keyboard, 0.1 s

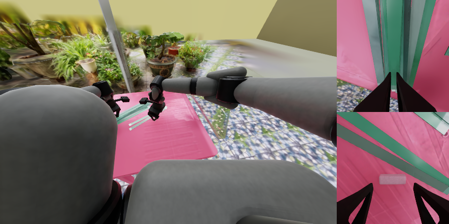R -76 465 410, -16 98 6, 34 -1 94, 69. L -335 468 409, -1 100 0, 67 1 -74, 9. Base. Camera 500, 1 73 69, 100 -1 0

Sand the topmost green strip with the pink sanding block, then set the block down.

R> f2 x1 L> r2 z23
